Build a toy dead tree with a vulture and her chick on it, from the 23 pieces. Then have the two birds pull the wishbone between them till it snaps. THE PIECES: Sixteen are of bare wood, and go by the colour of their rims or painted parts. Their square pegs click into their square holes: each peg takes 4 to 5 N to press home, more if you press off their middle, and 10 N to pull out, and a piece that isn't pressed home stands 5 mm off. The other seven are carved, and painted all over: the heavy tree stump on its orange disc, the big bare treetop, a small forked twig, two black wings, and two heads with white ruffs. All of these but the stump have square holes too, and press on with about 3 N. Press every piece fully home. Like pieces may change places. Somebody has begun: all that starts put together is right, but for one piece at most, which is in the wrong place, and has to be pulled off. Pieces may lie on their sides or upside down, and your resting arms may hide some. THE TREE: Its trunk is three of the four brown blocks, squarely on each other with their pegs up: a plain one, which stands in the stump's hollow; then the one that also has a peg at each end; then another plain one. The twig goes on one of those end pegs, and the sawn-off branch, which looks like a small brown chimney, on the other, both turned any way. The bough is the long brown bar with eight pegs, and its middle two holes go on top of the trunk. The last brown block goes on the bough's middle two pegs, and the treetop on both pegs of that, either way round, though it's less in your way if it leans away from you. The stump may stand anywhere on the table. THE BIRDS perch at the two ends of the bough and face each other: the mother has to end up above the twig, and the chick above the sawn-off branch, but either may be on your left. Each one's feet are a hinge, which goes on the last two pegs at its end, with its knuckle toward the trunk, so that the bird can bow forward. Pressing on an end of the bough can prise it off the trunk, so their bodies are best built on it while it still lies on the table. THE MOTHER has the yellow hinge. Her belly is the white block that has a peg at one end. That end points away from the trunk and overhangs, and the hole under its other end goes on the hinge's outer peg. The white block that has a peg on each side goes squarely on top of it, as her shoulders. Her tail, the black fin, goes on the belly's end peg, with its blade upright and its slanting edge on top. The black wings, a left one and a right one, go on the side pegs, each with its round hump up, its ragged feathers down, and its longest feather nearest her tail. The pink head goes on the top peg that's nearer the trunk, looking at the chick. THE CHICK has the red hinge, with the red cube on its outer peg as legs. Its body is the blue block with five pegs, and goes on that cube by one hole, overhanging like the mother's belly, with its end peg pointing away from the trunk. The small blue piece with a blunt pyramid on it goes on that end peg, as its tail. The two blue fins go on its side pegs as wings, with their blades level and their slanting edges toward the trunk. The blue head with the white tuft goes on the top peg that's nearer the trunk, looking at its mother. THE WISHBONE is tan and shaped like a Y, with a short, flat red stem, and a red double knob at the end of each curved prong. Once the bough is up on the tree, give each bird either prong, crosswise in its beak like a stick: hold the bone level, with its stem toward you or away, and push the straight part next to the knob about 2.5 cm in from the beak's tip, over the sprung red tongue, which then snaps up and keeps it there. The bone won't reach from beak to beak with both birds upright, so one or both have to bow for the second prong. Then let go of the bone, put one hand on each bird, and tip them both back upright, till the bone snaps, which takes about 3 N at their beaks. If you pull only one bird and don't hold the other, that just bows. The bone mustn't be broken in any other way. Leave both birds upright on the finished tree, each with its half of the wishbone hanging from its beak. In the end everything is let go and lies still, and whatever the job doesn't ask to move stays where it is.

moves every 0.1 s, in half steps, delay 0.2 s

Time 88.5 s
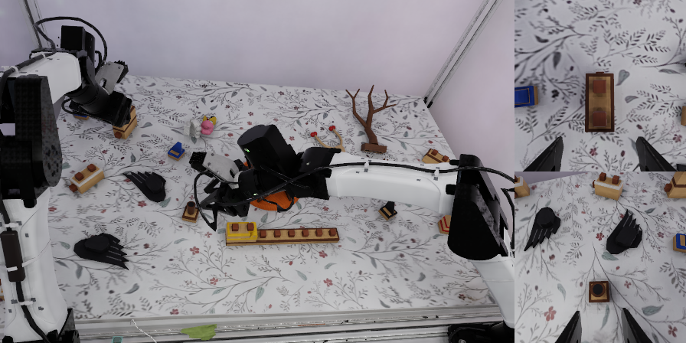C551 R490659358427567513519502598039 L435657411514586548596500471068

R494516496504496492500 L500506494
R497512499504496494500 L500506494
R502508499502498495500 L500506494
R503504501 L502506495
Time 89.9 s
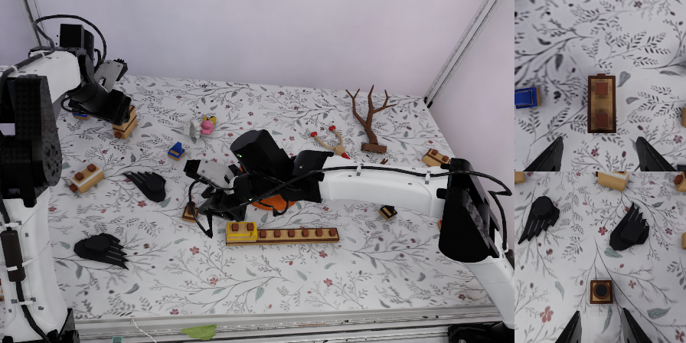C551 R490662357430570512517499599038 L435657412514586548596500471068

R476522504500502500500 L513530517500500500486
R468534505 L515542524500500500491
R468544505 L512546534
R477538502 L515536541507500502500
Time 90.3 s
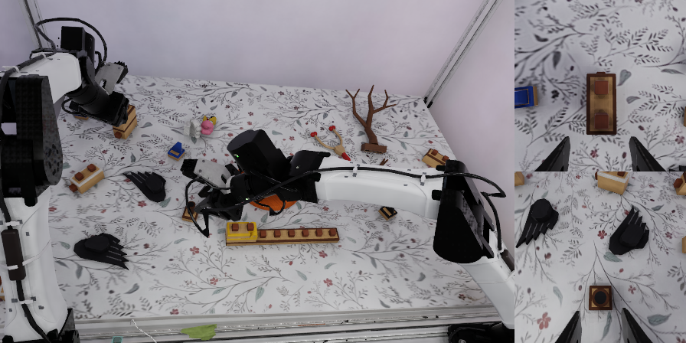C551 R487663357429569513516498599038 L435660411515587546596499471055

R484524502 L515524546511500500500
R492510503 L511510541511498502500
R495496504 L507504538511498502500
R499494503 L509502535511498500500
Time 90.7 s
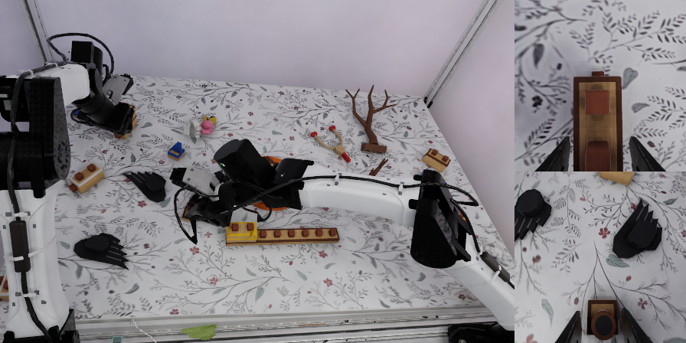C551 R483670358430570513516498599038 L437669414516588544596498470055

L508502533509498501500
L509504531509498501500
L510504526507498502500
L510502526507498502500
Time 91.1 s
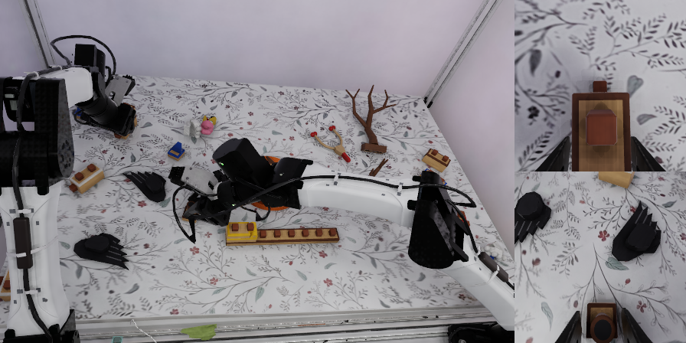C551 R482669358430570513516498599038 L437671416516588545596498470055

L510502526507498502500
L508500527509496501500
L506498523507496502500
L505494519507496502500
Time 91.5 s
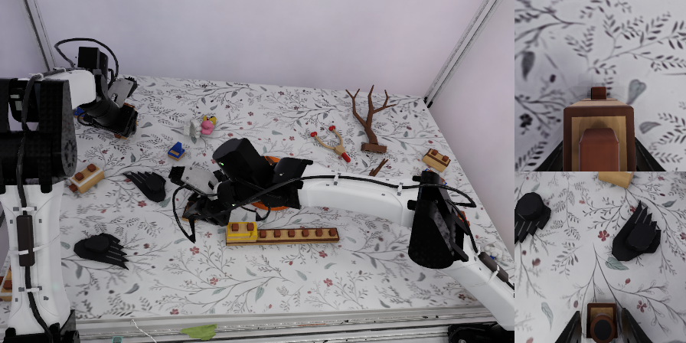C551 R482669358430570513517498599038 L437674418516588545595498470055

L504490518507498502500
L504490518507498502500
L504490518507498502500
L504490518507498502500
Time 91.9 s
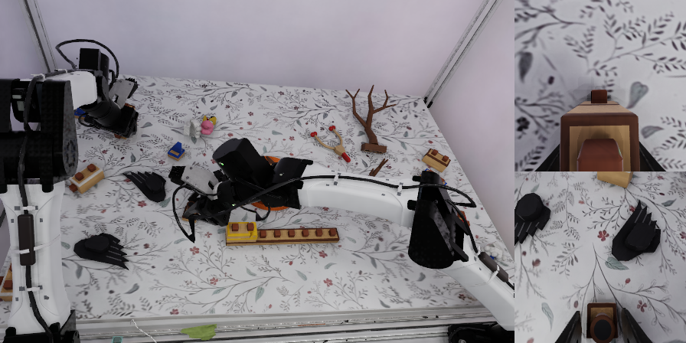C551 R482669358430570513517499599038 L438674418516588545596498471055

L504490516507498502500
L502494512
L500496506
hold
hold
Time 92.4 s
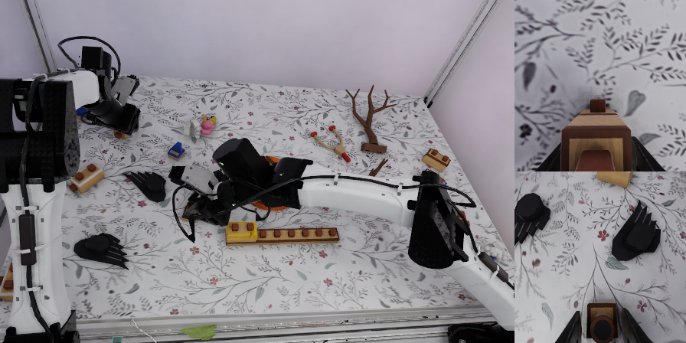C551 R482669358430570513517499599038 L438673420515586548596499471055

hold
hold
R500498500500500500468 L499500498500500500465
R500496500500500500468 L499500498500500500465
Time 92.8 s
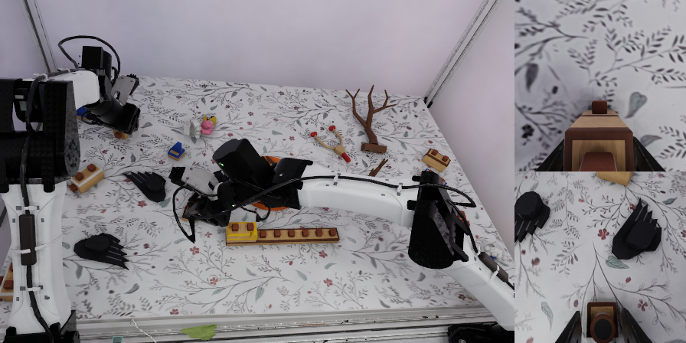C551 R483670358430570513517499599038 L438673421515586548596500471055

R500496500500500500481 L499500498500500500477
R498496501500500500490 L499500498500500500488
R500498500500500500490 L499500498500500500488
R500496500500500500490 L499500498500500500488
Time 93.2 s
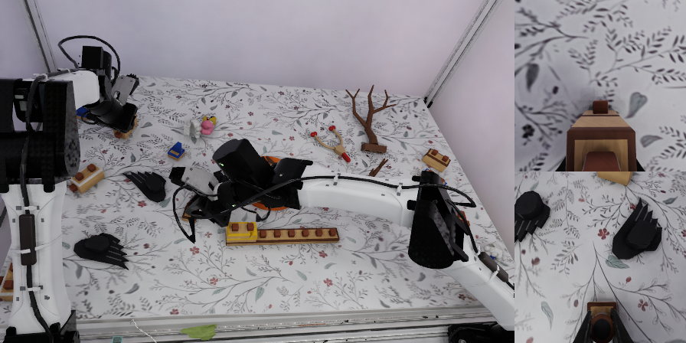C551 R483670358430570513517499599017 L438673421515586548596500472031

R500496500
hold
R498484501 L499486498
R498472501 L499472498
R500448511500504500490 L504450488498508501490
R499426520501508502490 L509428478499514503490
R497434544498524505490 L516412456499528504490
R500458564495538504490 L522398439504542505490
R505492577492550507490 L532396424508552504490
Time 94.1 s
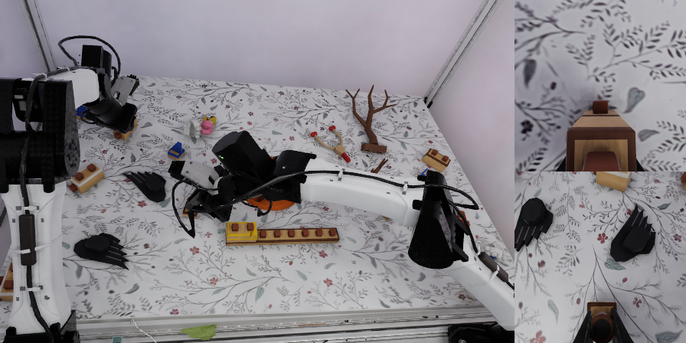C551 R483663358431571513518499598017 L438672419515588546595499470031

R509524584489554510490 L540414411505558502490
R512534579488552515490 L543436403503560501490
R504516575493550526490 L544452399502562499490
R495498557497536527490 L533468422501548497490
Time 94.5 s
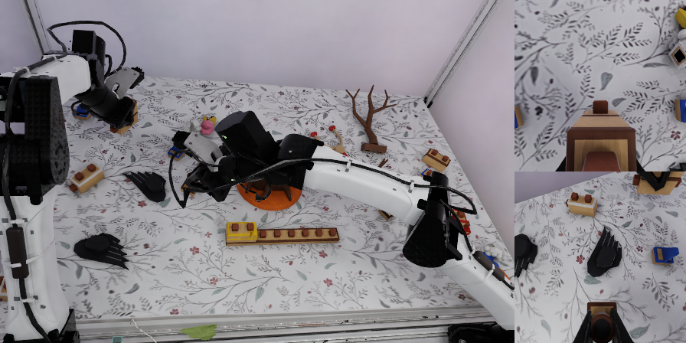C551 R482656367431568526537503593017 L442659410521587545588504452031

R494464553500534536490 L535464421503548497490
R492424554505534547490 L537460420507550495490
R492416548507528542490 L531466429505542496490
R497396550510530550490 L535462421506544493490
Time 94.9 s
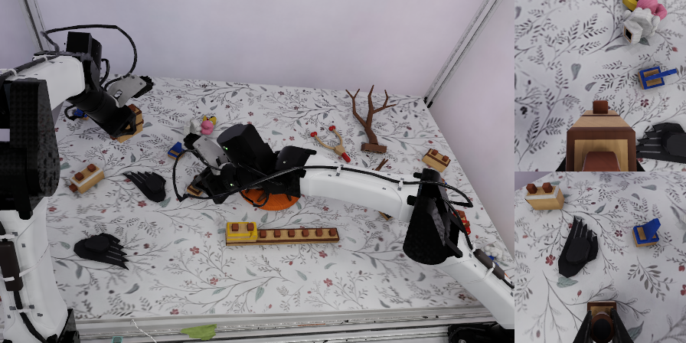C551 R485666373434567534553510584017 L446656399529587540575505434031

R501382551512530555490 L536460419509548495490
R504398541509524548490 L532472424506540493490
R512394538510526552490 L534470417506544493490
R520390537511526558490 L537468414509546490490
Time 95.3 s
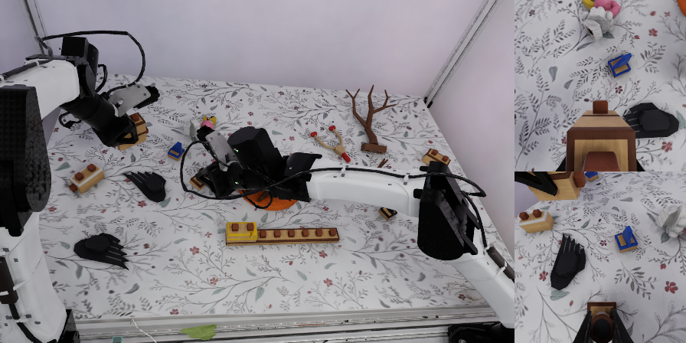C551 R487663377431559542562518577017 L450652390536586536561508421031

R523408528509524548490 L533476422507540491490
R526396525509524554490 L536474412507542489490
R529386521511526560490 L537472410511546490490
R529398515508520552490 L534478419509538488490
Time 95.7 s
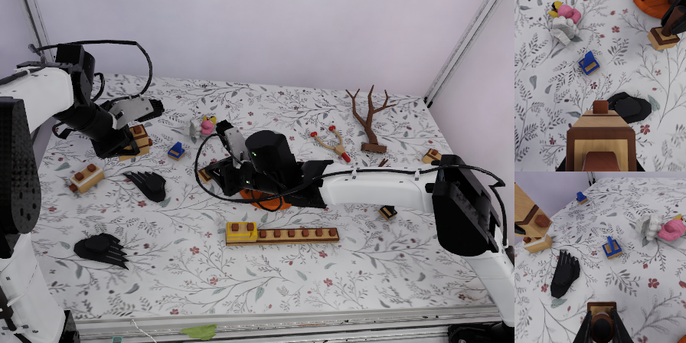C551 R491658380428548550566527570017 L454650380542585533547511412031

R532394505509522554490 L536478412510542488490
R533388497509522559490 L539478409512544485490
R532402495508518552490 L534484417508538486490
R532400482507518555490 L540482411510540486490
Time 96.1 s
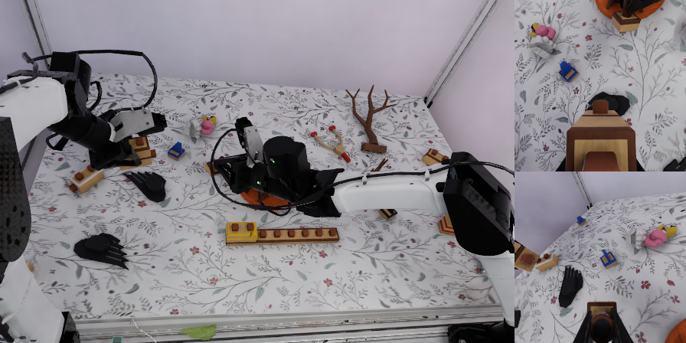C551 R497653380426536557567538563017 L457648371548582530531516406031

R528396471507518559490 L544482410512542485490
R526408467507516553490 L541486415510538486490
R525406457505516556490 L543486408511540483490
R523406447503516561490 L546486404515542482490
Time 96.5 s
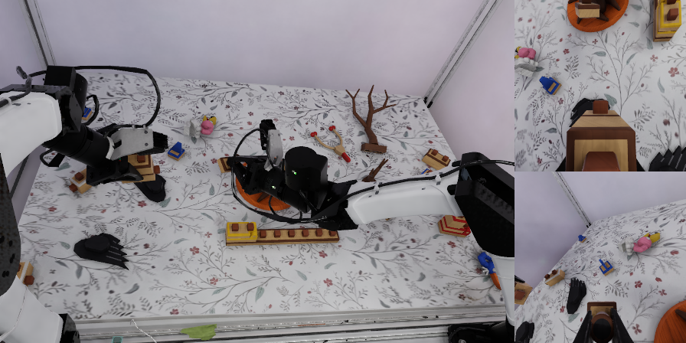C551 R504648378427524564566549557017 L460646360554580527516522404031

R523416453502514552490 L540490413510538481490
R517418443501516555490 L542488412510538481490
R511420432497518556490 L544488416512538481490
R511428438498516552490 L541492421508532482490
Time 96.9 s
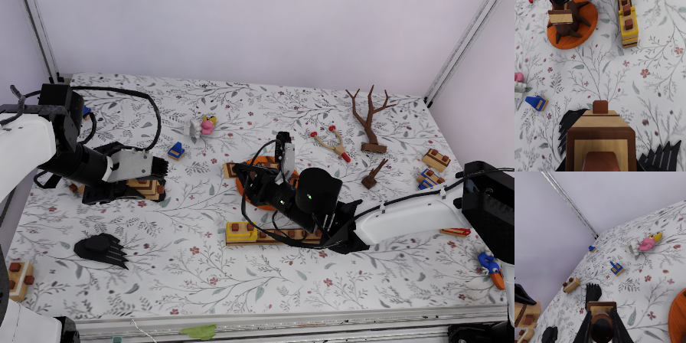C551 R506643370427512568559561553017 L464646350560576524501529404031

R504438430496514548490 L543490431505526483490
R499444428494514547490 L545486447503520484490
R497454422491516546490 L546488451499518485490
R495470417489516545490 L538492458497512486490
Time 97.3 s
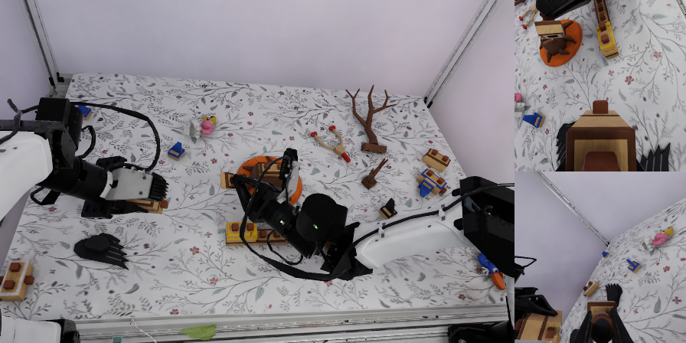C551 R505638359429501571550572548017 L467645342564574522491536407031

R494486415485514542490 L527492469497508486490
R491498416485514540490 L519494476495506487490
R476508430485514535490 L517494481493504488490
R468506448486514533490 L517496481493504488490
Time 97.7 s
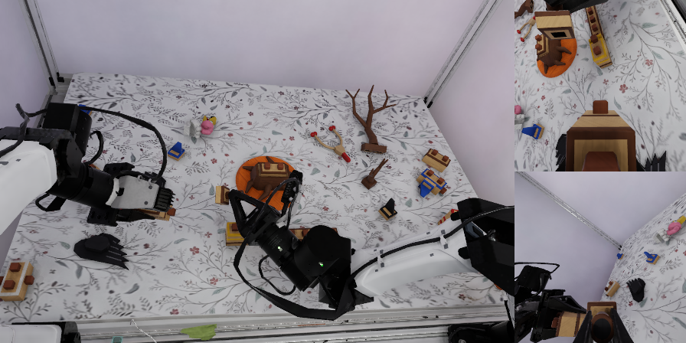C551 R503634344433493574538582542017 L471644339566573520486538409031

R465506462488512530490 L517496481493504488490
R478506476491510522490 L515496482493504488490
R478508493495506515490 L510498486495504491490
R478508504497504510490 L507498489496502495490
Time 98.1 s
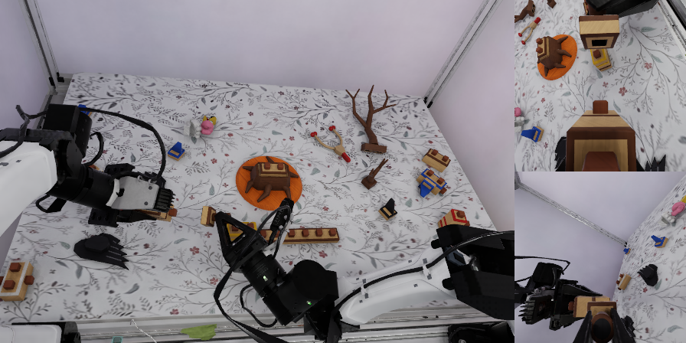C551 R498635335437490577529589535017 L472644339568571520487538408031

R474506510498504507490 L503500490
R474510510 L500502494
R478516510 L499502496
R480520509
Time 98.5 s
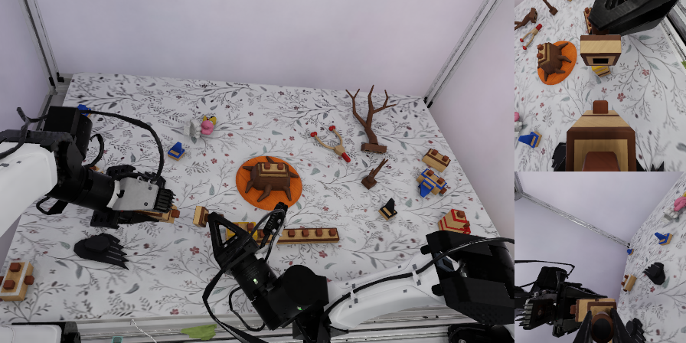C551 R495635335440488579525591533017 L473644337570569518487537408031

R483522511
R483522511
R485520512
R486520509
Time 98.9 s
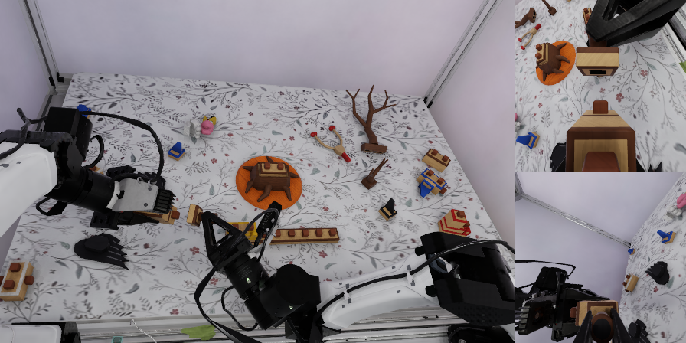C551 R492635335440487579524591533017 L473644337570569518487537408031

R488518509
R490518508
R490518508
R492518507
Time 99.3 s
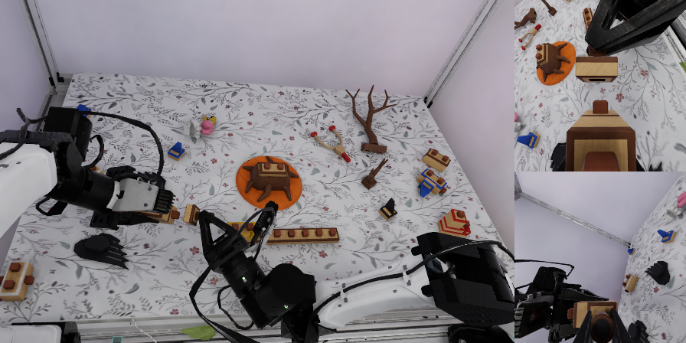C551 R491635335441488579525591533017 L473644337570569518487537408031

R493516509
R495516508
R495516508
R496514506
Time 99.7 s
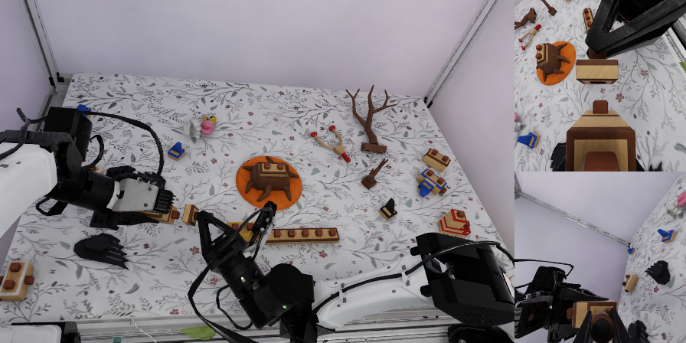C551 R491636336441488579525591533017 L473644337570569518487537408031

R497510503
hold
R497496499
R499496498
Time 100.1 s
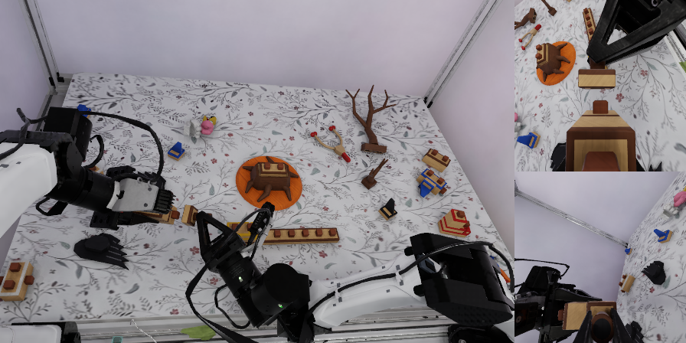C551 R490638337441489580526591532017 L473644337570569518487537408031

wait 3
R498498494
R495500491500496500490
R492500490
R490500491
R488500490
R488502490
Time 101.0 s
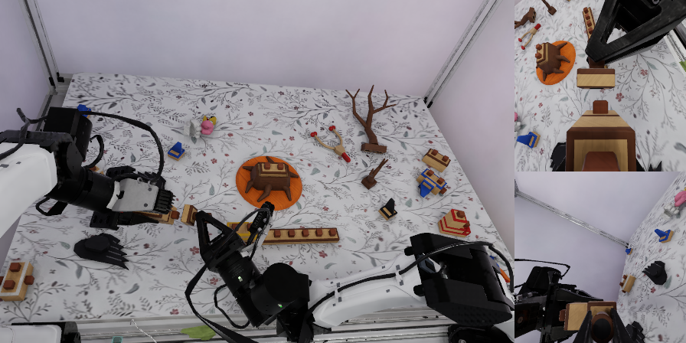C551 R490638337441488580526591532017 L473644337570569518487537408031

R488506490
R488508490
R488506490
R488506490
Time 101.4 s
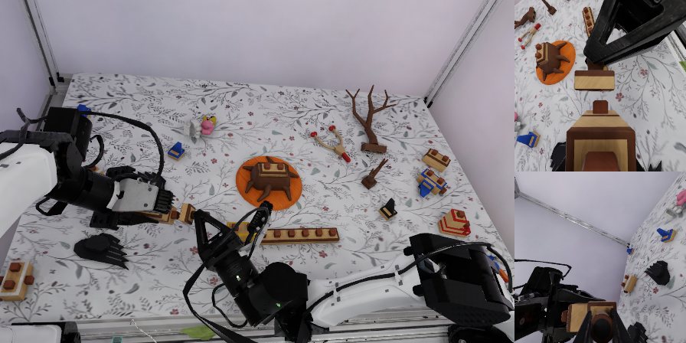C551 R489637337441488580525591532017 L473644337570569518487537408031

R490504489
R490504489
R490506491
R490506491
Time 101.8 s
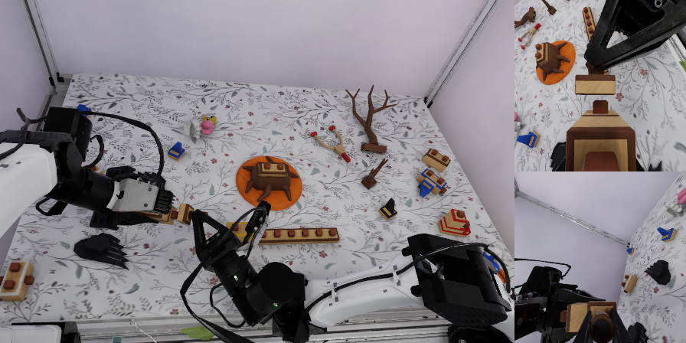C551 R488637337441488580525591532017 L473644337570569518487537408031

R493506492
R494506496
R494504496
R494504496
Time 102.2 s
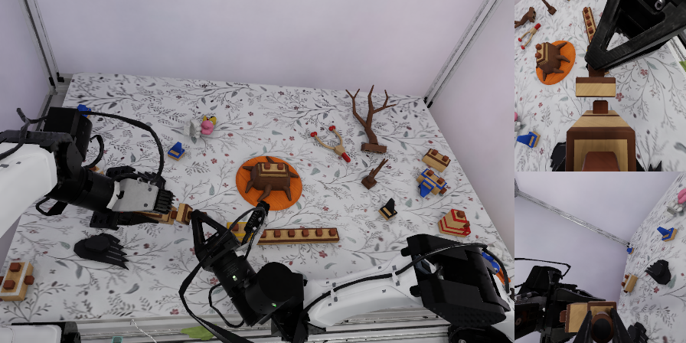C551 R488637337441488580525591532017 L473644337570569518487537408031

R494504496
R494504496
R495504498
R495504498
R496502499
hold
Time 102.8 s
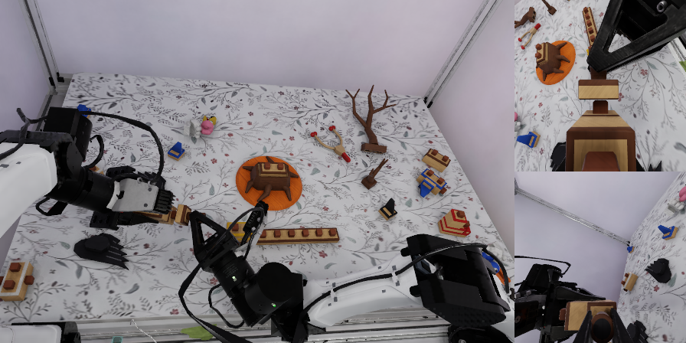C551 R487638336440488579525591533017 L473644337570569518487537408031

hold
R498498501
R496500501
R494500502
R496498501
